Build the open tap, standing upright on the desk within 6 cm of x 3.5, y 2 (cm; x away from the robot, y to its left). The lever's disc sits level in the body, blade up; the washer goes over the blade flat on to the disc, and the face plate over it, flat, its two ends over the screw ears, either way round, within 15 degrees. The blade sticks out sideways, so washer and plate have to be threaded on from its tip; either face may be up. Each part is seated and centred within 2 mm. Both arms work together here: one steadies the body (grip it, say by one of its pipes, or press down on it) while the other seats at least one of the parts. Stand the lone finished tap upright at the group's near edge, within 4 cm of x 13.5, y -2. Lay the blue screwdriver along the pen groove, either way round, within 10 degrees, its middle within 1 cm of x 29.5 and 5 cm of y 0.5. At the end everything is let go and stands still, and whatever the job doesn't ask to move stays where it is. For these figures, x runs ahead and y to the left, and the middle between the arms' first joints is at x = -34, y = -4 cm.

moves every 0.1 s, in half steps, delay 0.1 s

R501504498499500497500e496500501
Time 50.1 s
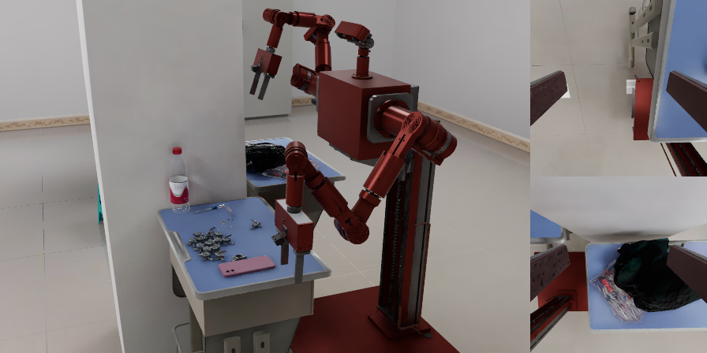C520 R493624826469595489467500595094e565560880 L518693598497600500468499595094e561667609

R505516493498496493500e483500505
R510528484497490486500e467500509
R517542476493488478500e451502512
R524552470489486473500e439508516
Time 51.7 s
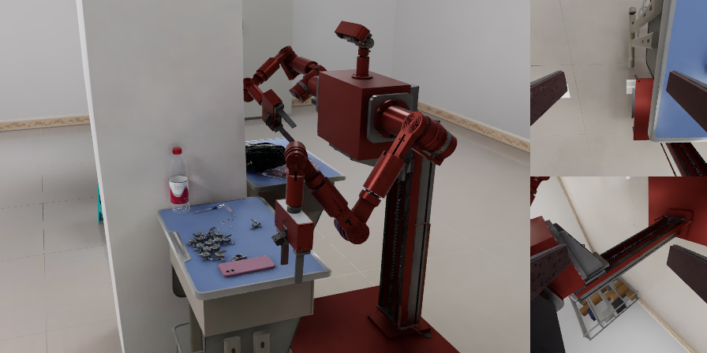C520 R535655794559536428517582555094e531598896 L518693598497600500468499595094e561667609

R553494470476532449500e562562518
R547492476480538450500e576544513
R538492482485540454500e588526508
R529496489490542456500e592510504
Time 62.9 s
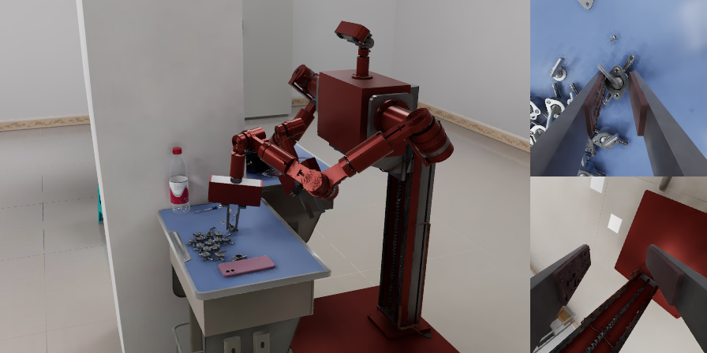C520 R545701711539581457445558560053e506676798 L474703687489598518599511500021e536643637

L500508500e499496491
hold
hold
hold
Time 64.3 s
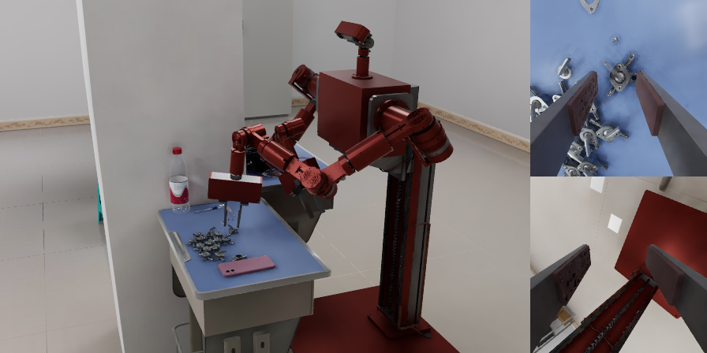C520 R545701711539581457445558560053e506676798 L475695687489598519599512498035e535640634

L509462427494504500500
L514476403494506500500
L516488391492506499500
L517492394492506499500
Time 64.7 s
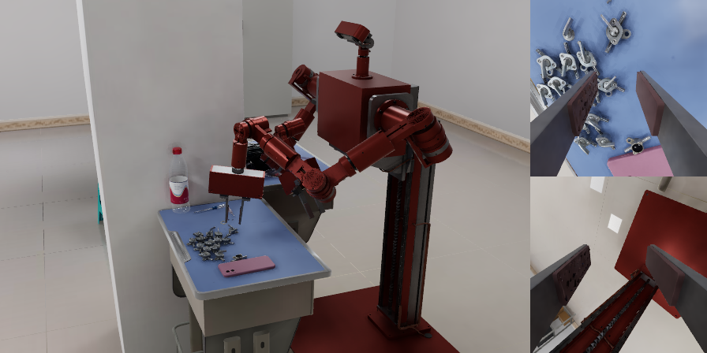C520 R545701711539581457445558560053e506676798 L477689668490598514599511494035e536639623

L516496397494506500500
L515502399493506502500
L513508416494504500500
L512510432494504500500
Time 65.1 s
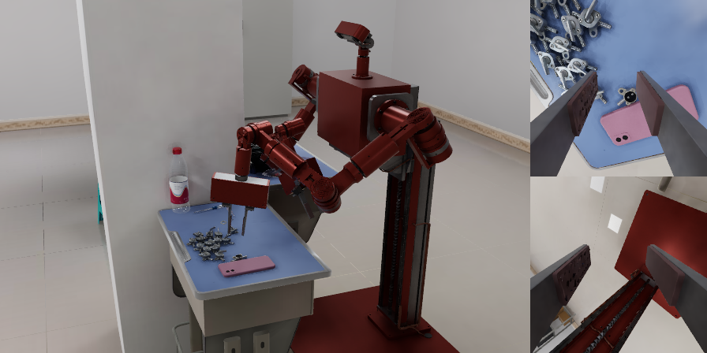C520 R545701711539581457445558560053e506676798 L480689647490599509599511489035e540640610

L506520460
L504532478
L501532492e511524504
L501528498e507524509
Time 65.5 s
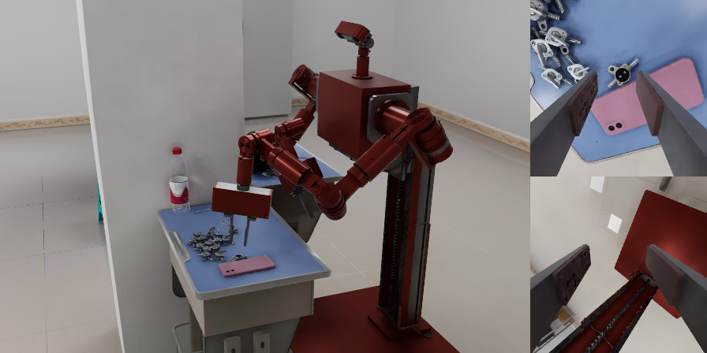C520 R545701711539581457445558560053e506676798 L482695641490599508599511488035e543642606

L502514501
hold
hold
hold
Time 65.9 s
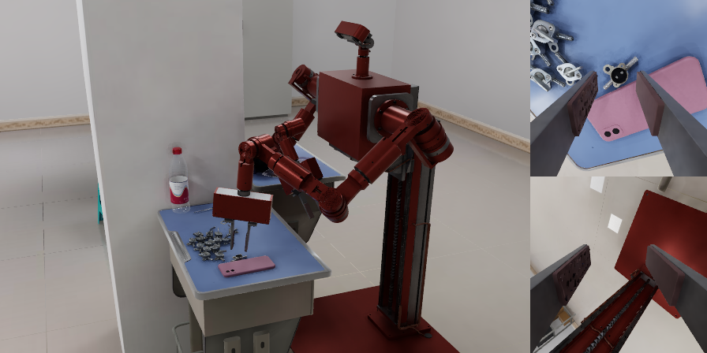C520 R545701711539581457445558560053e506676798 L482697642490599508599511488035e544645607

L499502504503482499500
L499504508503462497500
L499508508503466497500
L499510504503478499500
L500514500501490498500
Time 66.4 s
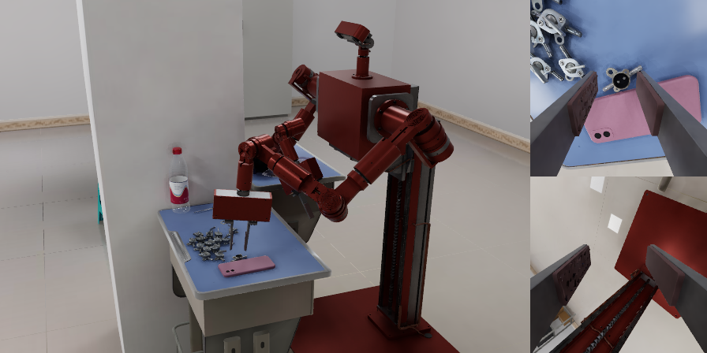C520 R545701711539581457445558560053e506676798 L481698643489599508599510511035e544647609

L500518500
L498520499
L501520498
L501518498
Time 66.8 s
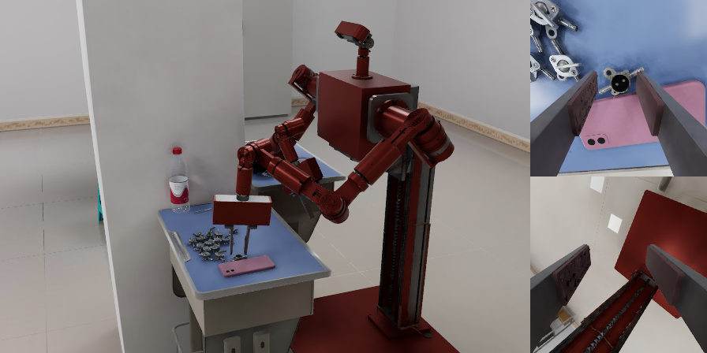C520 R545701711539581457445558560053e506676798 L481702643490599508599509512035e545648609

L500516500
L500510500
hold
hold
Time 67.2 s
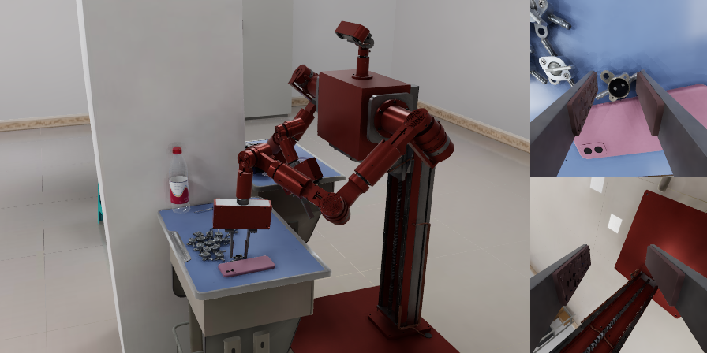C520 R545701711539581457445558560053e506676798 L481704643490599508599509512035e545649610

hold
L500500500500500500478
L500500500500500500478
L500500500500500500491
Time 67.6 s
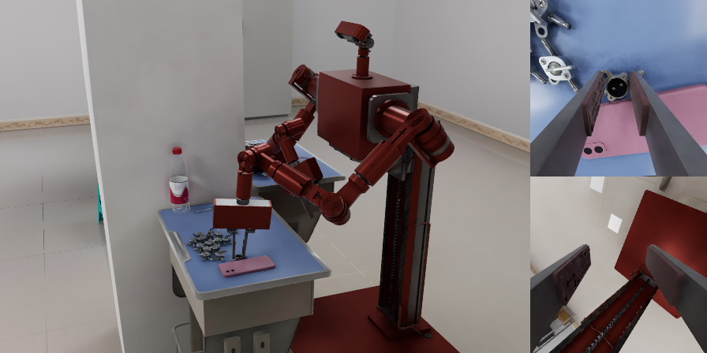C520 R545701711539581457445558560053e506676798 L481704643490599508599509512023e545649610

L500500500500500500492
L500500500500500500492
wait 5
L500474500
L500450500
L503448516500496500490
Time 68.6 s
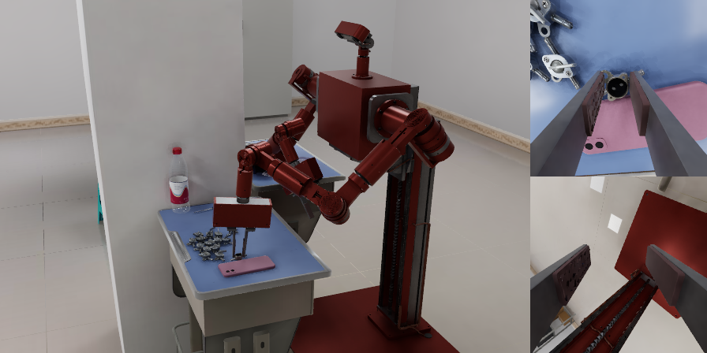C520 R545701711539581457445558560053e506676798 L481699642490599508599509512023e544648610

L506454532500492500490
L509478563502488501490
L514500586499482502490
L517510593500480500490
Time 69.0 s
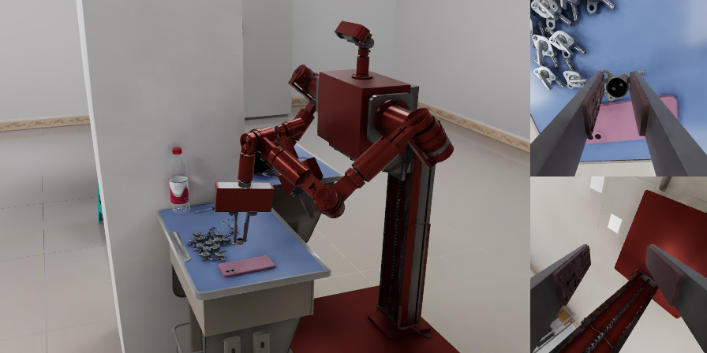C520 R545701711539581457445558560053e506676798 L483694654489599507597509522023e541647617

L514510590500482500490
L515510593500482500490
L515510593500480500490
L514508584500482500490
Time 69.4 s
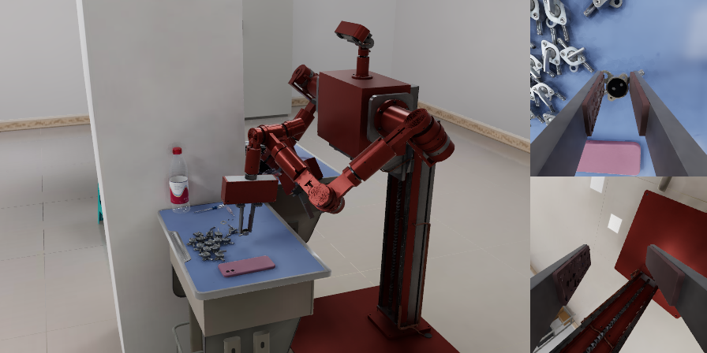C520 R545701711539581457445558560053e506676798 L487696676488599505592509538023e540650632

L515508578500484500490
L511514557500488500490
L507520541500494500490
L503526520e503506503
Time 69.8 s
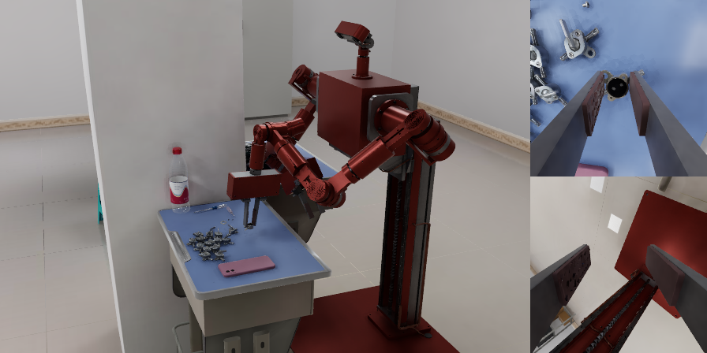C520 R545701711539581457445558560053e506676798 L489699686488599503589509545022e540651640

L502528507e505508493
L501522498
L500516500
L500508500
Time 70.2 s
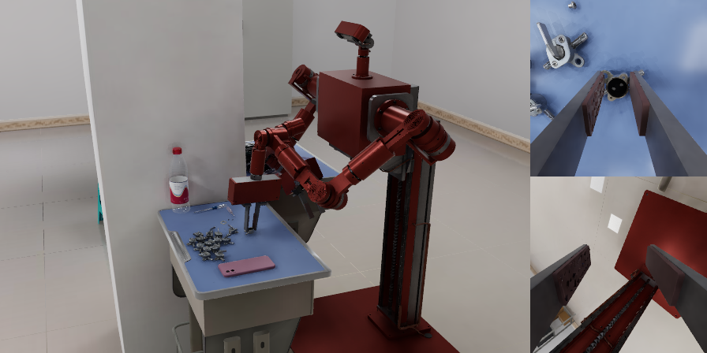C520 R545701711539581457445558560053e506676798 L489703688488599504589509545022e541652640

hold
hold
hold
L500500500500500500514
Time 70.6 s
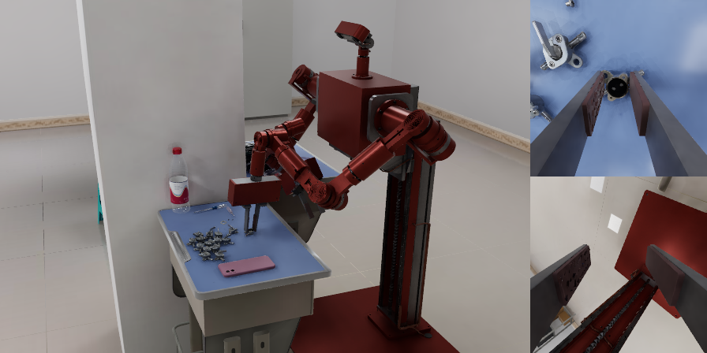C520 R545701711539581457445558560053e506676798 L489704688488599504589509545022e541653640

L500500500502500501511
hold
hold
hold
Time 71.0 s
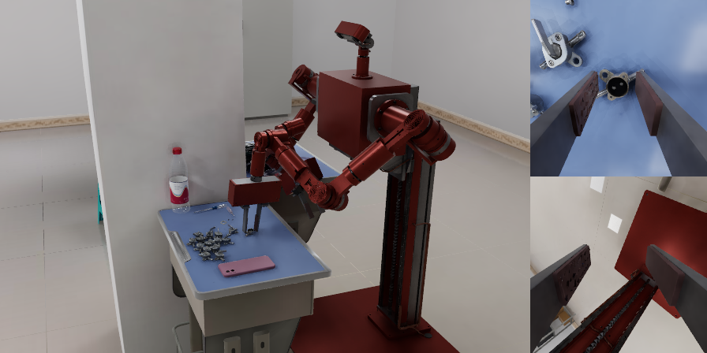C520 R545701711539581457445558560053e506676798 L489704687488599504589509545034e541652640

hold
L500472500
L500446500
R471498487497502509500 L492442504501490498500
R437496475493502519500 L486452503503482497500
R412494466493502525500 L480466503508450495500
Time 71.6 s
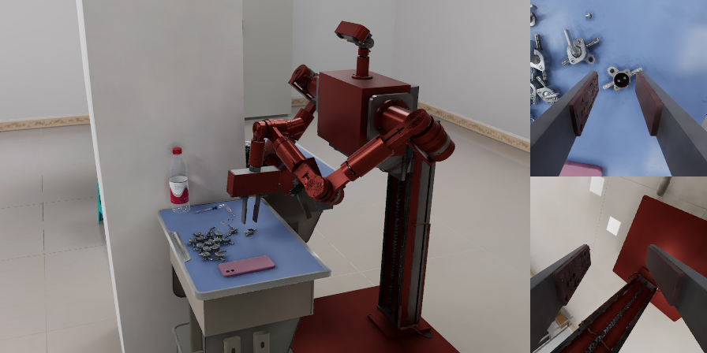C520 R540700708534582455441556558053e504674798 L487693688489599505586508551034e538647642

R403494463492502527500 L475484504514420490500
R400492460489502536500 L470492506515414488500
R396492458486504546500 L464494506515410488500
R397490461479504563500 L464494506515410488500
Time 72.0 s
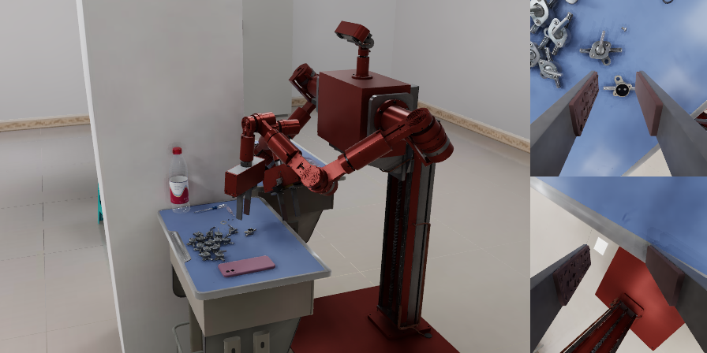C520 R518699700510585447429543556053e498670796 L481691688493599509537494593034e535640642

R397486463476504578500 L464496506517410489500
R414488467478504573500 L459496507517412493500
R425490471479504565500e523524519 L453498506517412495500
R445498480486504546500e525526520 L446500508517412500500
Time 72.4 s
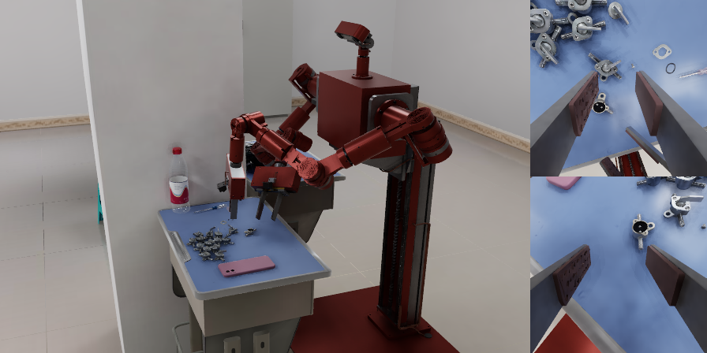C520 R497695692465566434416509554053e498670799 L472691689490598516469482593034e533635641

R466506488492502529500 L441502511515416505500
R483514494495500515500 L449506507512430507500
R496522501 L462506505511444506500
R498516499 L473514503508464503500
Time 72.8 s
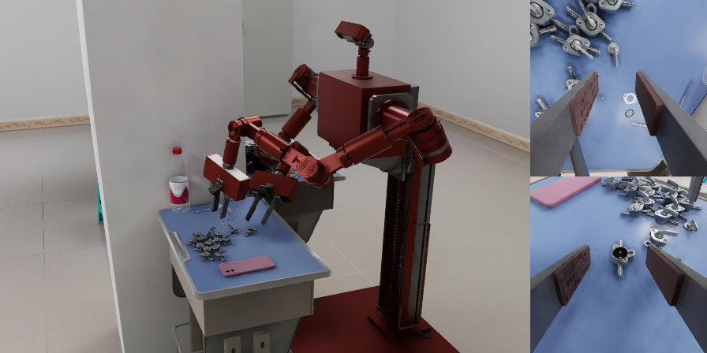C520 R493698690456558432416500554053e501673802 L461691691477596517426471560034e533635641

R500504500 L480522503504482501500
Re513508500 L491524501502492501500
Re515510499 L497524501
L500514500
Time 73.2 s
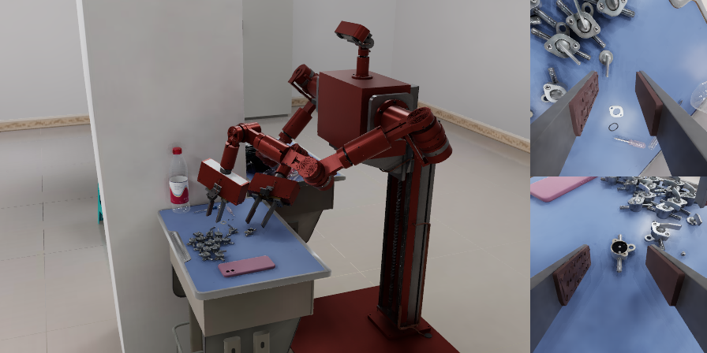C520 R492699691456559432416500554053e503674803 L459696692475595517421470554034e533635642

L500504500
hold
hold
R498508499500502500462 L501508498497506503479
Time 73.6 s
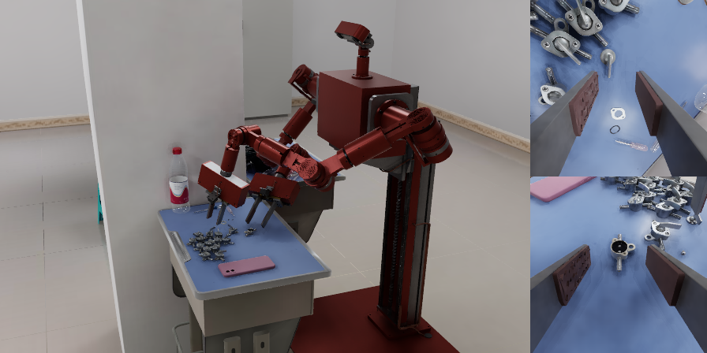C520 R493699691456559432416500554053e503675803 L459697692475595517421470554034e534637642

R497516501500504500462 L503514499492510505479
R499514502500502500478 L503516499491512507491
R500512500500500500495 L502514501491512507500
R500510500 L503516499495506502500
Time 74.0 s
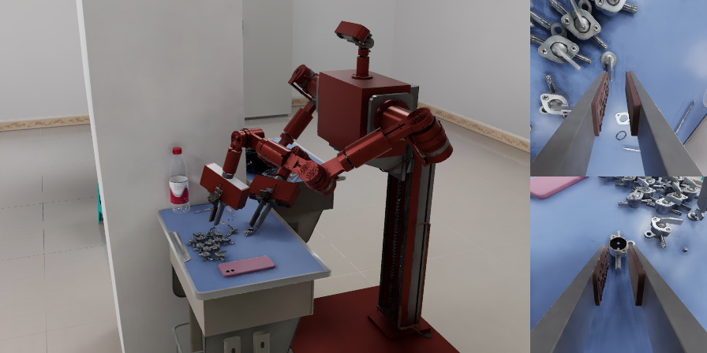C520 R492701690455558432417500555016e504676803 L459700691472595513427470562014e534639641

R500510500 L501518498
R500506500 L500518500e508518507
Re512508502 L500516500e509520510
Re513508500 L502514501
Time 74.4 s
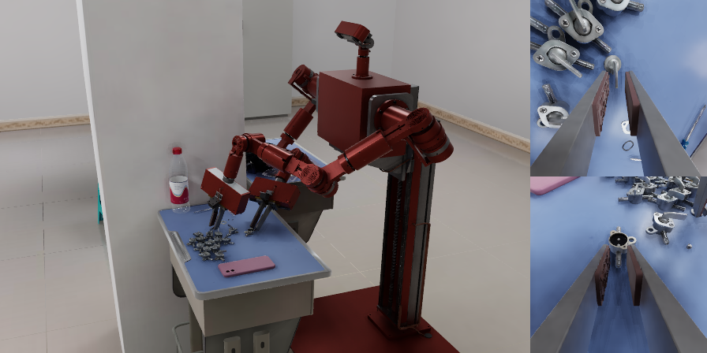C520 R492703691455559433417500555015e505676804 L459703691471595513428470563014e535641642

L502514501
L500508500
hold
hold
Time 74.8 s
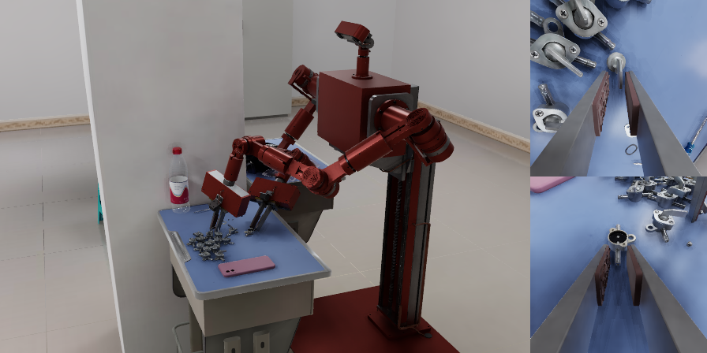C520 R492703691455559433417500555015e506677804 L459705691472595513428470562014e536642643

hold
L501496504
L501492509
L502494507
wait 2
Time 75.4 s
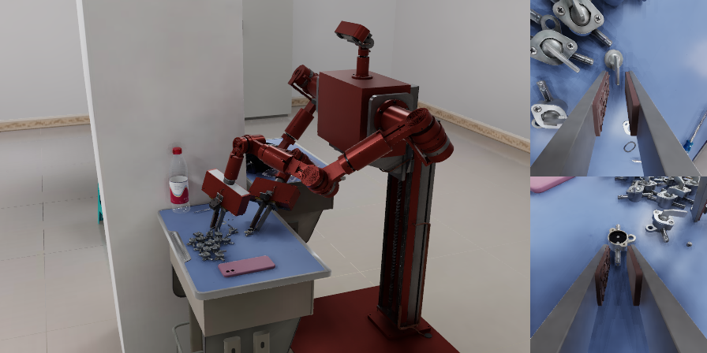C520 R492703691455559433417500555015e506677804 L460704692472595513428470563014e536642643

hold
R500500500501500498495 L500500500500500500495
R500500500500500500495 L500500500500500500495
R500500500500500500495 L500500500500500500495
R500500500500500500495 L500500500500500500495
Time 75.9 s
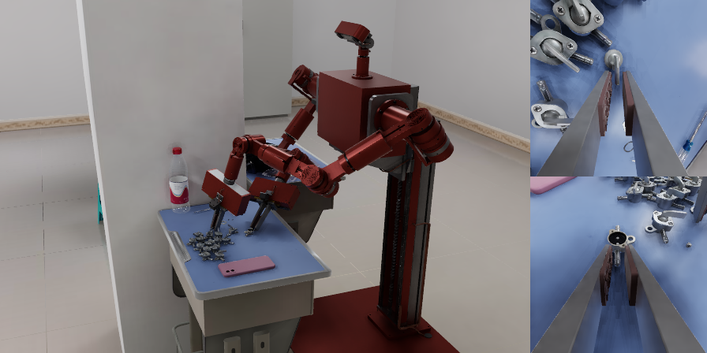C520 R492703690455558433417500556008e506677804 L460704692472595513428470563005e536642643

R500500500500500500495
R500500500500500500495
hold
hold
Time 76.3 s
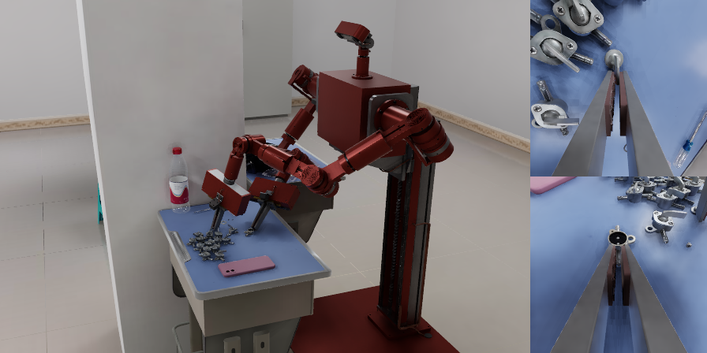C520 R492703690455559433417500556004e506677804 L460704692472595513428470563003e536642643

hold
R500500500500500500507
hold
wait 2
L500476500
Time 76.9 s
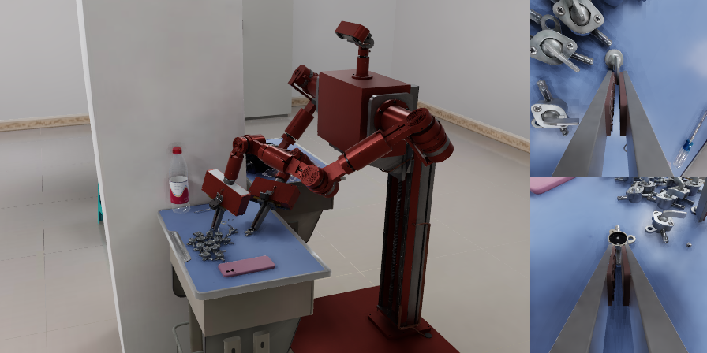C520 R492703690455559433417500556005e506677804 L460704692472595513428470563003e535641642

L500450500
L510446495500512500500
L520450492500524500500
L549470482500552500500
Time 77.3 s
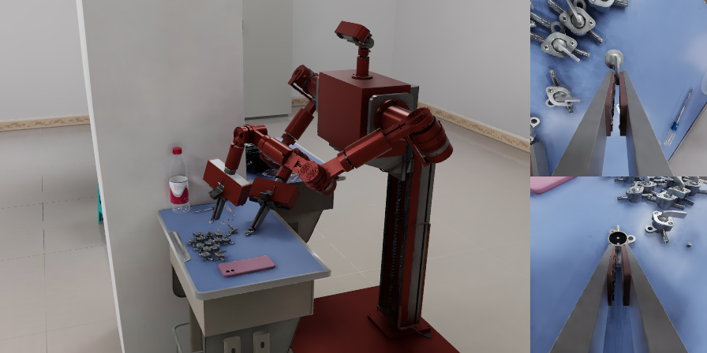C520 R492703690455559433417500556005e506677804 L462694692473595515434470569001e535639638

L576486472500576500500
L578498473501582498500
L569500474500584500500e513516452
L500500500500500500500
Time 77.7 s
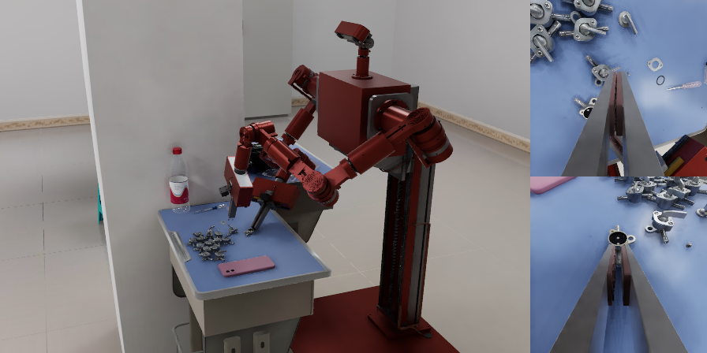C520 R492703690455559433417500556005e506677804 L477691687486595528487470595000e536641627

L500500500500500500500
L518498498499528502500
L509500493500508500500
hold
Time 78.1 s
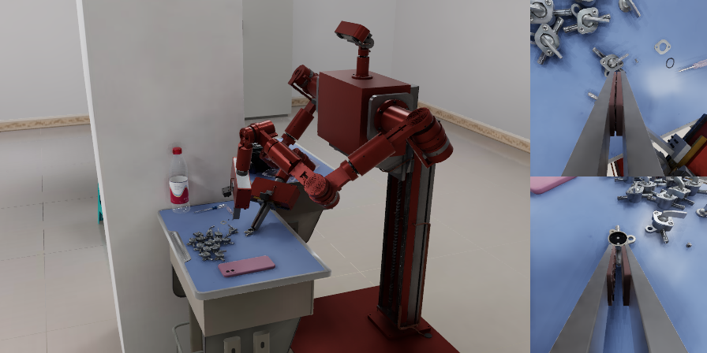C520 R492703690455559433417500556005e506677804 L477691686486595528487471595000e537642626

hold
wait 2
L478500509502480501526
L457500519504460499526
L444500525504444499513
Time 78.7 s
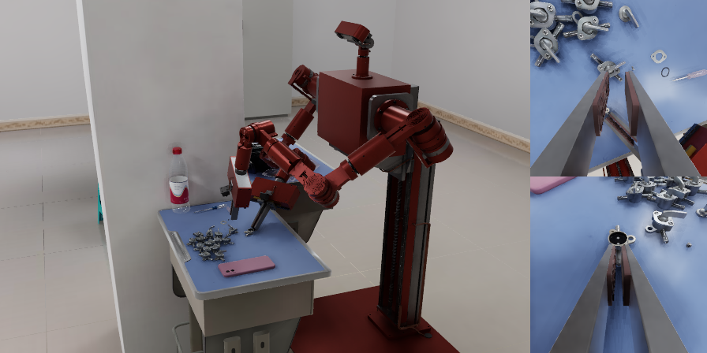C520 R492703690455559433417500556005e506677804 L473691688482595527473469591026e536642629

L437502526506434502500
L444506525505440504500
L457510519503450503500
L472514513501464503500
